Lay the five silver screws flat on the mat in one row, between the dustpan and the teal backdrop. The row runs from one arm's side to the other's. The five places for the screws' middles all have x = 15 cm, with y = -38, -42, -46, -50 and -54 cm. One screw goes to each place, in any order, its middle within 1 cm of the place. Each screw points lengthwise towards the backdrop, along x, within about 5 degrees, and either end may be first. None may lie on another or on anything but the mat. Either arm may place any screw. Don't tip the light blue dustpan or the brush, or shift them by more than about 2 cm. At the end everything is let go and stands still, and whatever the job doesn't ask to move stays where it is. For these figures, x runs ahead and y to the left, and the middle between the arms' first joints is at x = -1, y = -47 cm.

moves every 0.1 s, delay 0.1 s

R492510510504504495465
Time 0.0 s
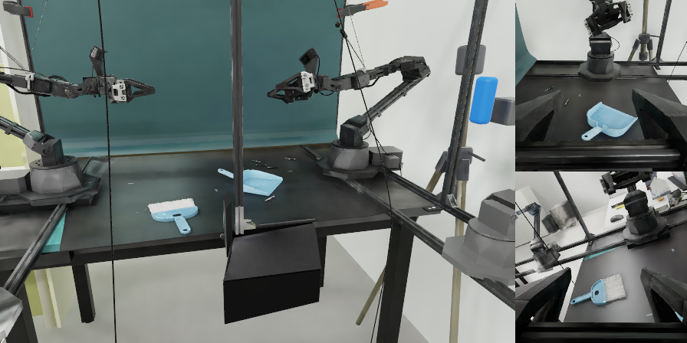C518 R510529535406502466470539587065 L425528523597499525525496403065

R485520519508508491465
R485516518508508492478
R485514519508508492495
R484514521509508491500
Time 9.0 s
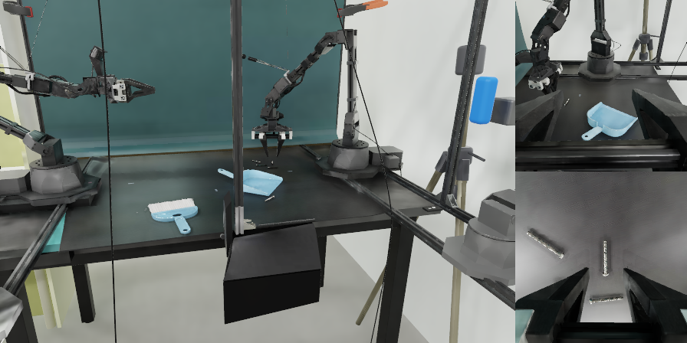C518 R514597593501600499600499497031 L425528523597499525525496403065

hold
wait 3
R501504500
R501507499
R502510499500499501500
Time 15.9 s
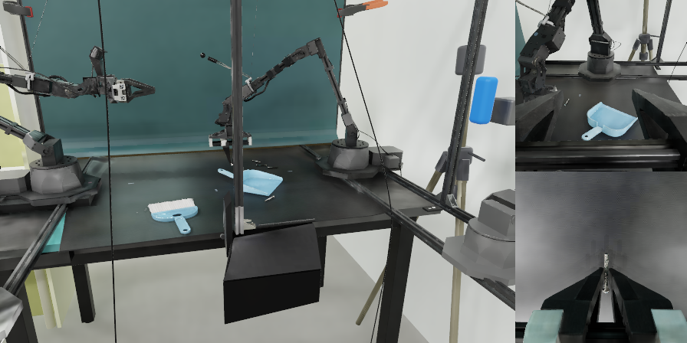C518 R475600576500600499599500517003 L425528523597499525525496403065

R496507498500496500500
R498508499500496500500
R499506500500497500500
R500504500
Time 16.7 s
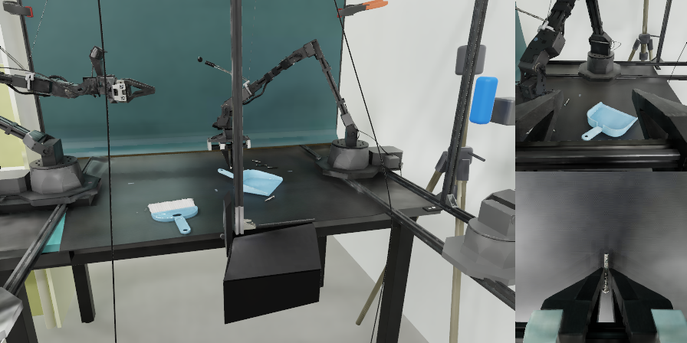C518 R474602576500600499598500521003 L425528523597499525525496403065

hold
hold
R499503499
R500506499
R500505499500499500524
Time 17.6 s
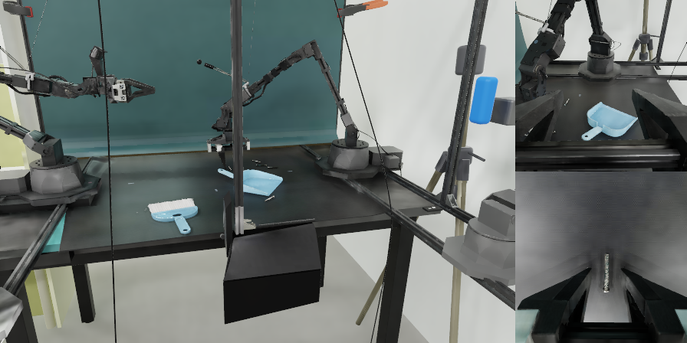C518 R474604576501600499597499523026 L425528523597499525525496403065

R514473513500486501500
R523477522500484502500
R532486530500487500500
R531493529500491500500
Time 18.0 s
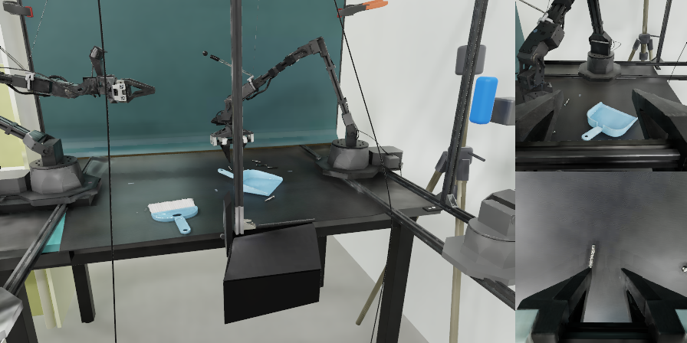C518 R478597579500600499592500540026 L425528523597499525525496403065

R531496528500490500500
R533498528500488500500
R531498525500489500500
R528502523500490500500
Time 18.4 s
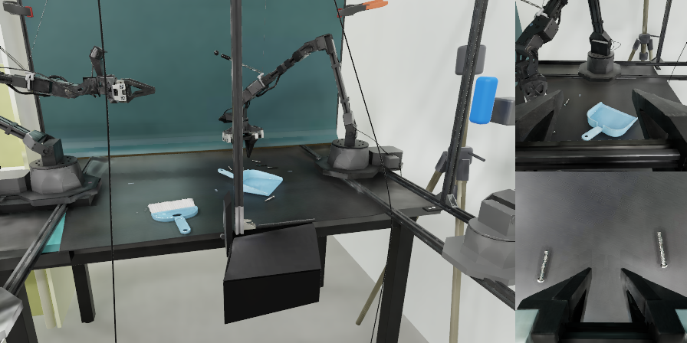C518 R488597589501600499584500554026 L425528523597499525525496403065

R525505519500490500500
R521505516500491500500
R518504513500494500500
R512507508500492500500
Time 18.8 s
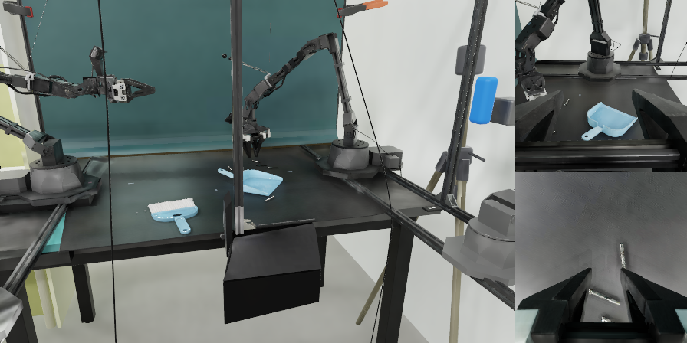C518 R494599595501600499576500565026 L425528523597499525525496403065

R508508504500491500500
R508510502499491500500
R507509501499494499500
R508510501499497498500
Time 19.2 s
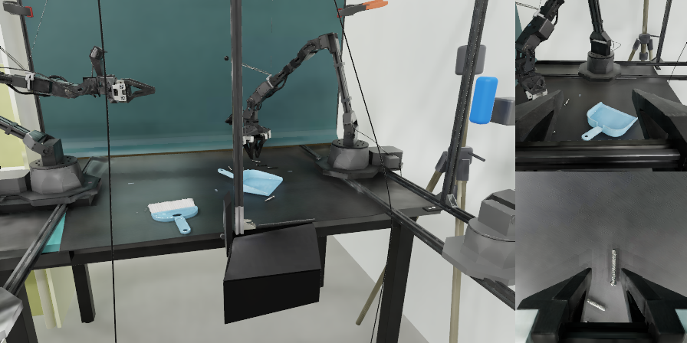C518 R495600596499600500567501574026 L425528523597499525525496403065

R507511500
R507511500
R508512500
R507509500
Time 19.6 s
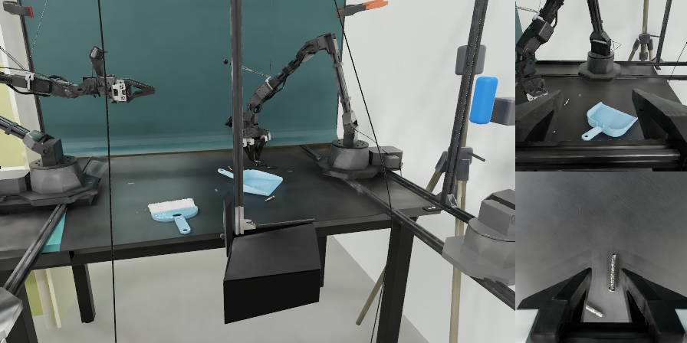C518 R495602596499600500565501576026 L425528523597499525525496403065

R507506500
R507505499
R507504500
R506504500
R507504500
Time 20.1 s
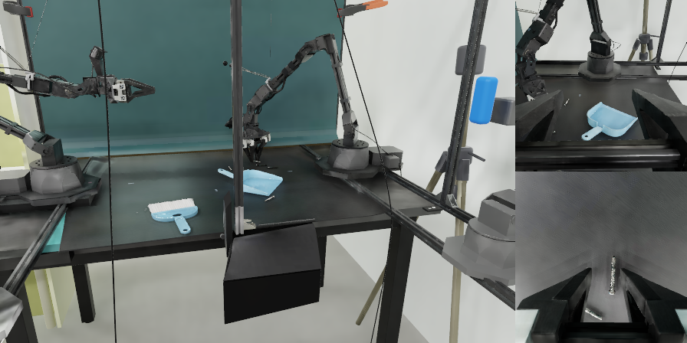C518 R496603596499600500565501576026 L425528523597499525525496403065

R506503500
R503501500
R502501500
R503501500
R503502500
R502501500
R503501500
R503501500
R503502499
R503501500
R503501500500501500486
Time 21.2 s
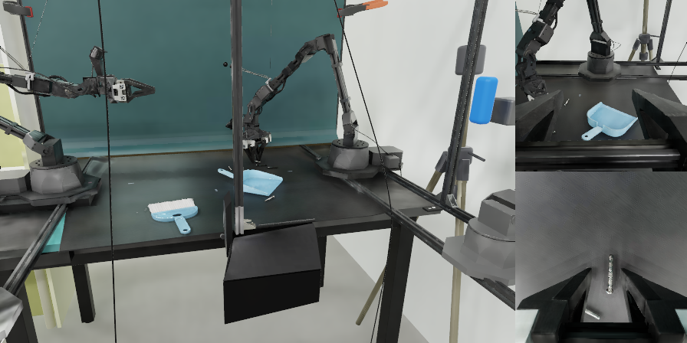C518 R496604596500600499566500576026 L425528523597499525525496403065

R503500499500501500486
R502500499500501500484
R500499497500500500491
R500500496
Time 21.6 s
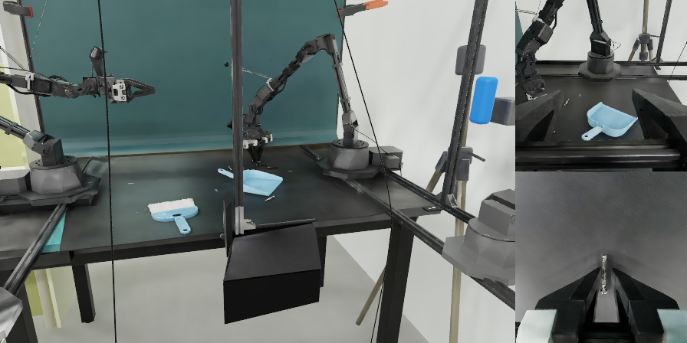C518 R497604598500600500566500575006 L425528523597499525525496403065

R500500496
R500494496499504500500
R500488496499508500500
R499481498500514500500
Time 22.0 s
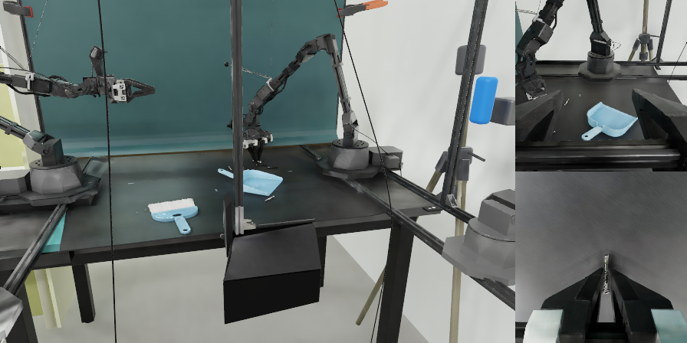C518 R498604597501600499568500573003 L425528523597499525525496403065

R498476500501519501500
R496481501501513502500
R494486502501505502500
R493490502
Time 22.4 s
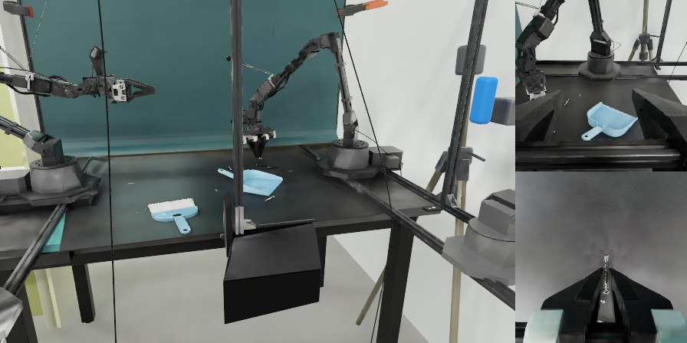C518 R499600596502600498580499560003 L425528523597499525525496403065

R493491503
R493492503
R493492503502500503500
R495493502
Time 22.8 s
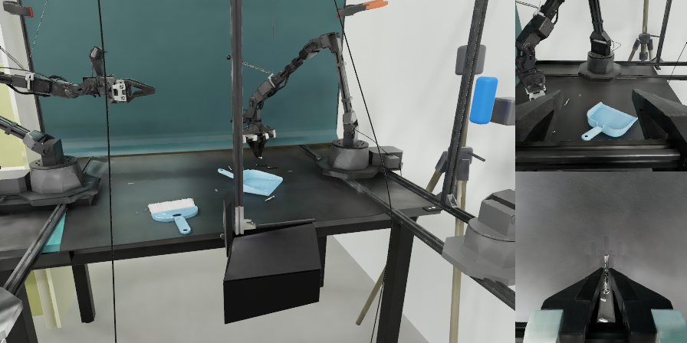C518 R499599596502600498580500560003 L425528523597499525525496403065

R496496502
R497498501
hold
hold
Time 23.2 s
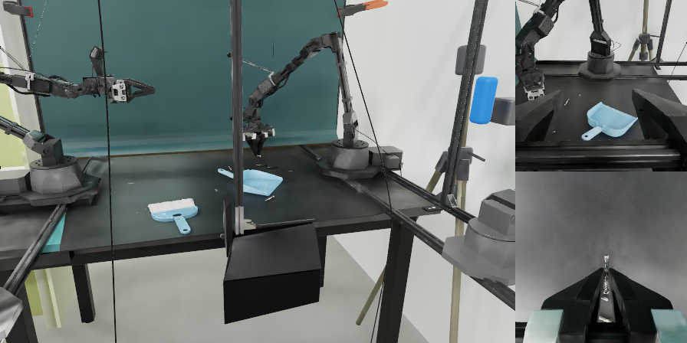C518 R498597597500600499580500560003 L425528523597499525525496403065

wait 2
R490498494500502499500
R479495490500503499500
R471497484499503499500
R467502481499504498500
R466505481499505498500
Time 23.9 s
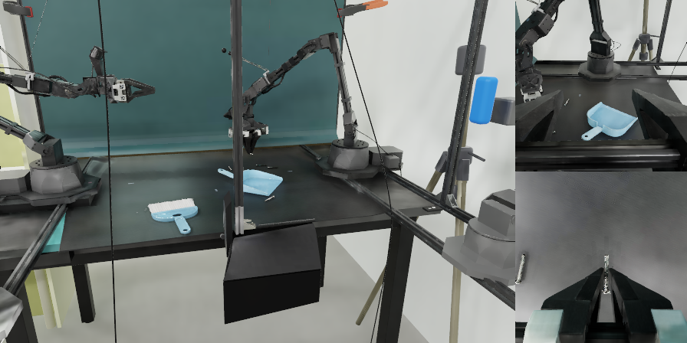C518 R490595593499600500583501556003 L425528523597499525525496403065

R466505480499505498500
R465505480499505498500
R465504482499505499500
R466505481499505498500
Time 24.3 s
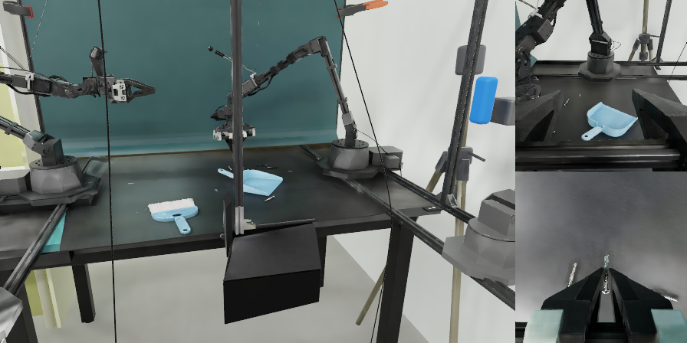C518 R477595587499600499586501550003 L425528523597499525525496403065

R465505481500505498500
R465504482500505499500
R465503481500504499500
R464503483500504499500
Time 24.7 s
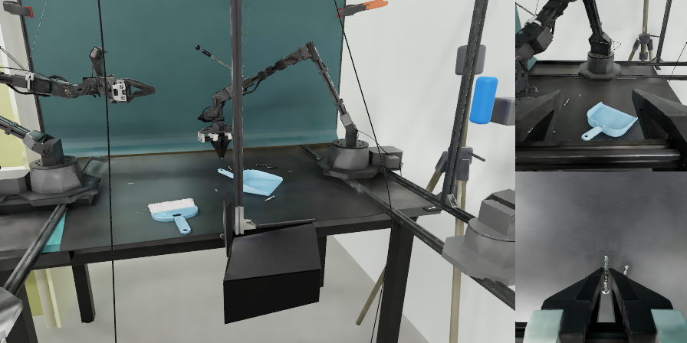C518 R464595580499600499590501544003 L425528523597499525525496403065

R465503483500505499500
R465504483500505498500
R465504482500505499500
R468503483500505499500
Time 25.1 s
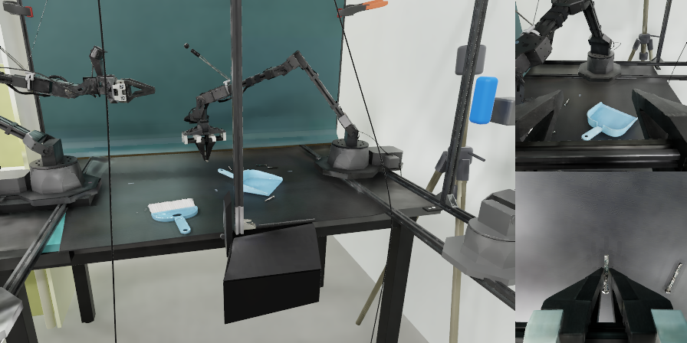C518 R450596574500600499592501538003 L425528523597499525525496403065

R472503486500505499500
R477505489500504499500
R481504492500504499500
R485503495500504499500
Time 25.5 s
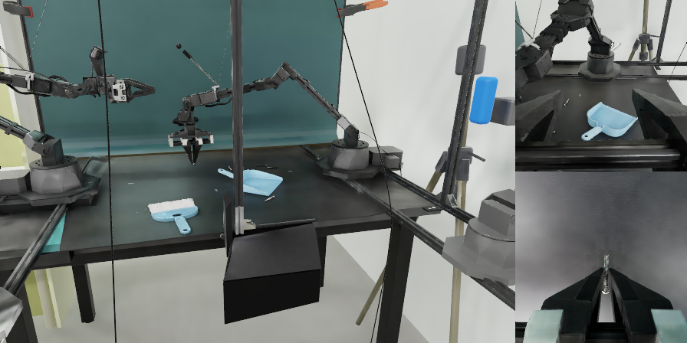C518 R440597569500600499594500533003 L425528523597499525525496403065

R489504496500504499500
R493506497500503499500
R494506498500503500500
R494505499500503500500
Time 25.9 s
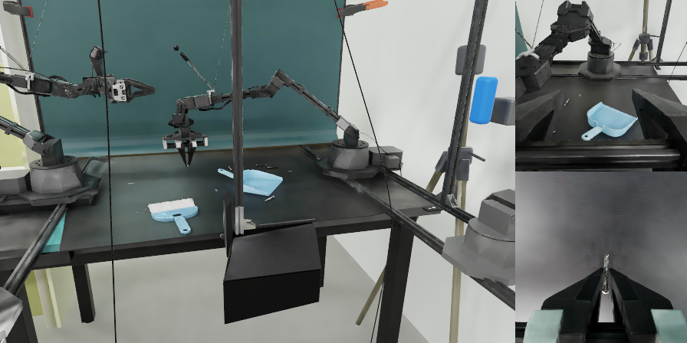C518 R436599567500600499596500529003 L425528523597499525525496403065

R495504499
R498506499500503499500
R499507499500504499500
R500505500
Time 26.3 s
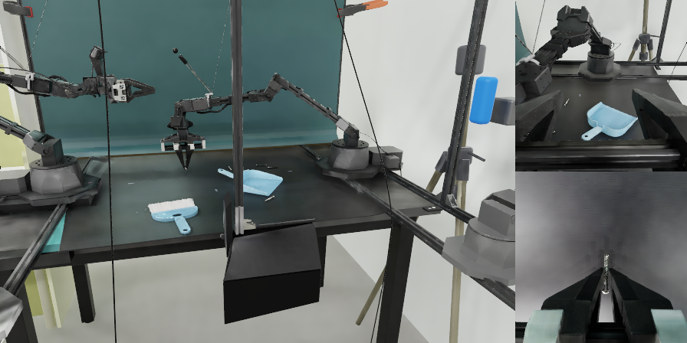C518 R435601566500600499597500525003 L425528523597499525525496403065

hold
hold
hold
hold
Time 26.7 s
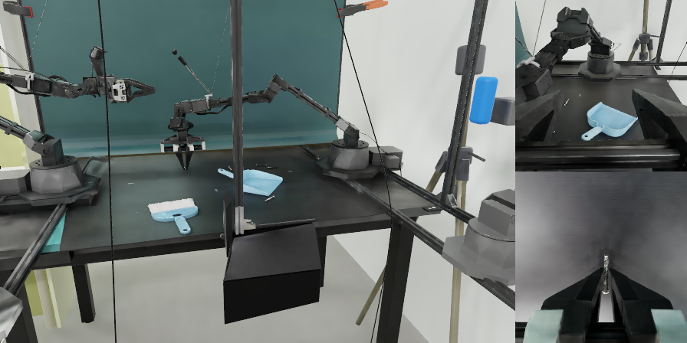C518 R435601566501600499597500524003 L425528523597499525525496403065

R501500502
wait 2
R502503501
R503506502
R505509502
R503507502
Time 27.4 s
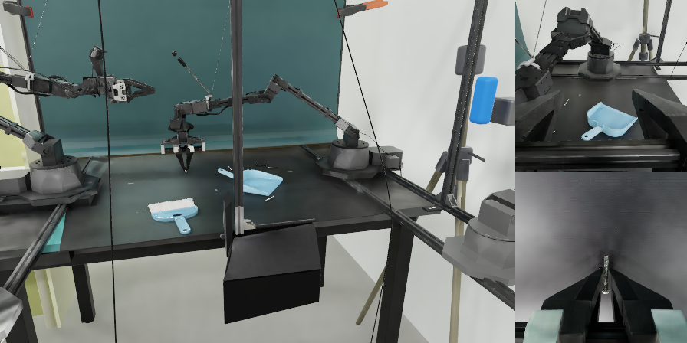C518 R435603566501600499597499524003 L425528523597499525525496403065

R502501501501500501524
R502500501501500500524
R502495502500500500515
R503488500
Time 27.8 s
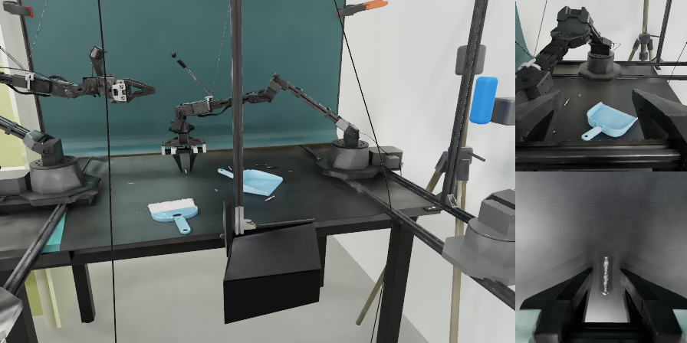C518 R435604566500600499597500523024 L425528523597499525525496403065

R513481502500492499500
R522474503500484500500
R532476506500481501500
R538482507500481502500
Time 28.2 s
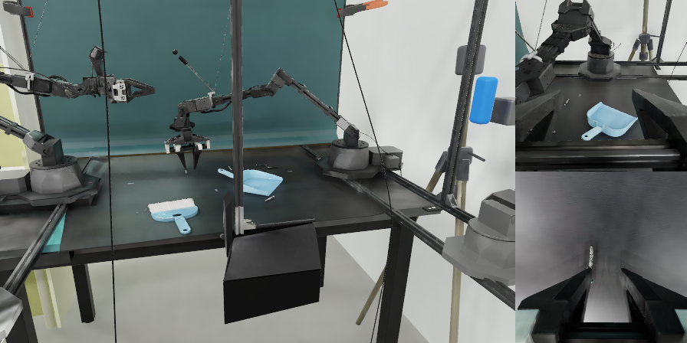C518 R440600566502600499594498535026 L425528523597499525525496403065

R534489508500485502500
R536493509500486501500
R539494509500485501500
R536495509500487500500
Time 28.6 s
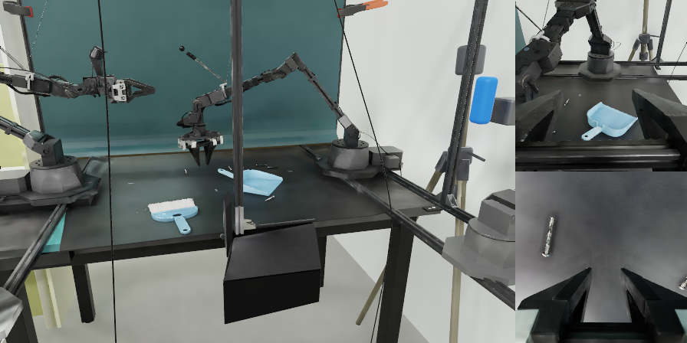C518 R452597568501600500584499554026 L425528523597499525525496403065

R537495509499486501500
R541498509499485500500
R537497508500487500500
R537498508500487500500
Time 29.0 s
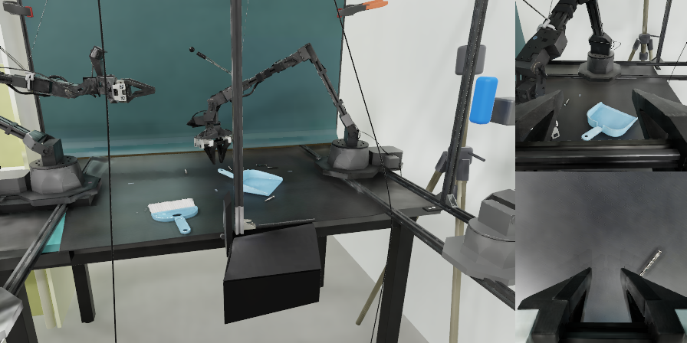C518 R464597570501600499573500568026 L425528523597499525525496403065

R541499507500484500500
R537500506500486500500
R538499507500486500500
R542500507500485500500
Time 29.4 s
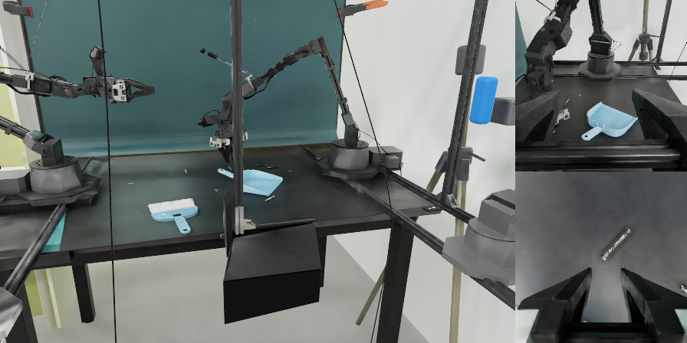C518 R476596571500600500559500581026 L425528523597499525525496403065

R538501507500486500500
R539502507499486499500
R543503507499485499500
R539503506500487499500
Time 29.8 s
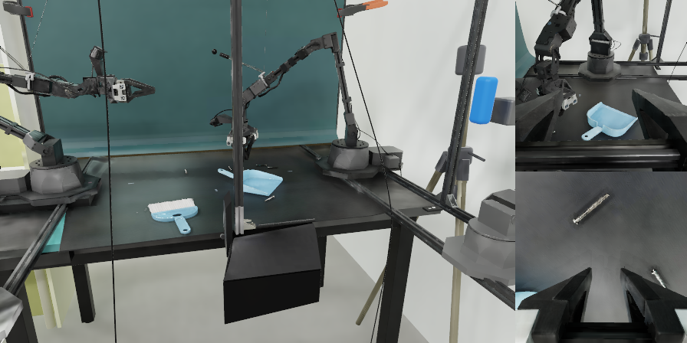C518 R488595573500600500542500591026 L425528523597499525525496403065

R539504506500487499500
R543505505500485499500
R540506505499486499500
R536509505499487498500
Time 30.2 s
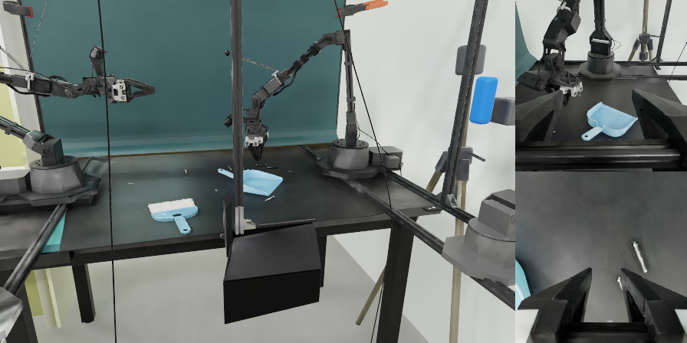C518 R500595575499600500525500597026 L425528523597499525525496403065

R532511504499488498500
R530512503499489498500
R525511501499491498500
R518513501499490498500
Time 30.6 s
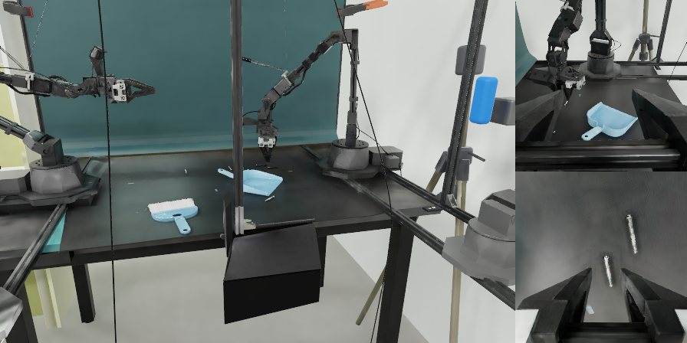C518 R508597576499600500510500600026 L425528523597499525525496403065

R513514499499489498500
R512515499499489498500
R511515499499491497500
R511516499499496497500
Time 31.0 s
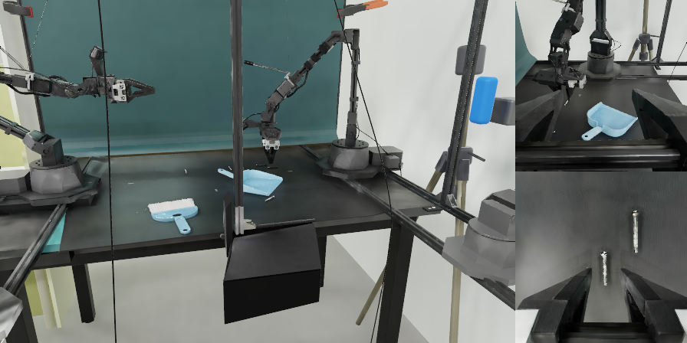C518 R510599576497600501496499600026 L425528523597499525525496403065

R511516498499499496500
R510516498499500496500
R510515498499500496500
R510513498499500497500
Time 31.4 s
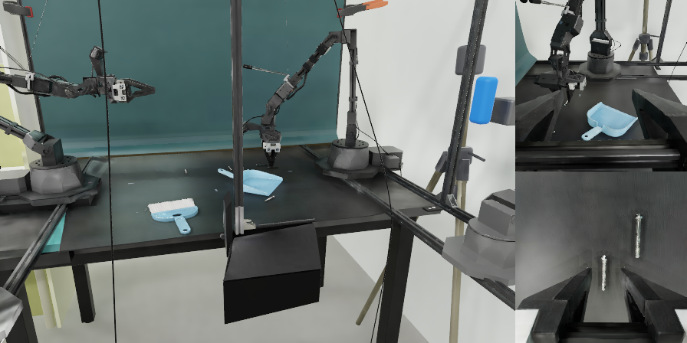C518 R510601577498600501493499600026 L425528523597499525525496403065

R510510498499500497500
R510509498498500496500
R510508498498500496500
R510508498499500496500
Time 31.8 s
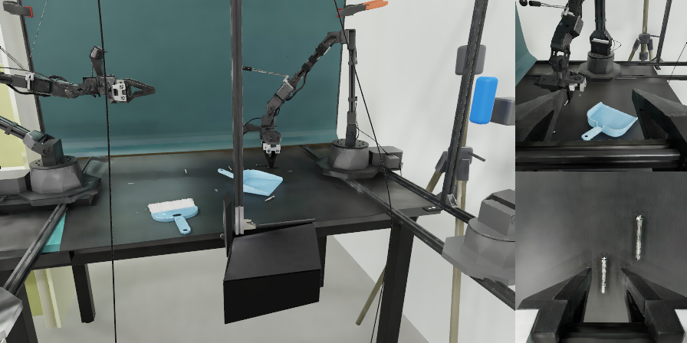C518 R510602577498600501493499600026 L425528523597499525525496403065

R509508498499501497500
R508507498
R505504499
R504502499
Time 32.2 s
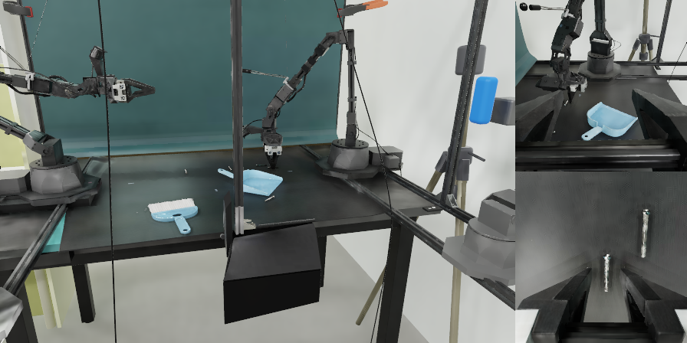C518 R512604576500600500493500600026 L425528523597499525525496403065

R501501500
hold
hold
R501501500500500500487
R501500500500500500487
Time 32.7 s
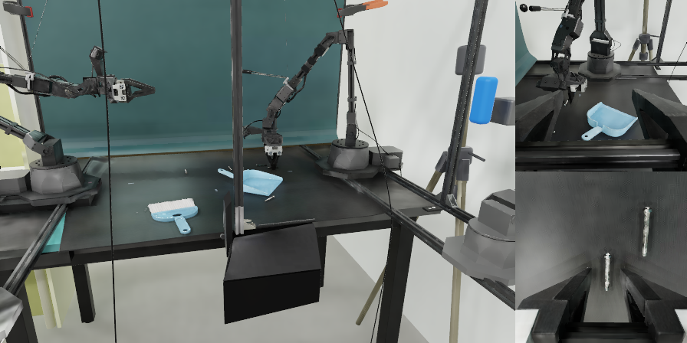C518 R512604576500600500493500600024 L425528523597499525525496403065

R501500499500500499484
R500499499500499500490
R501500498
R500500498
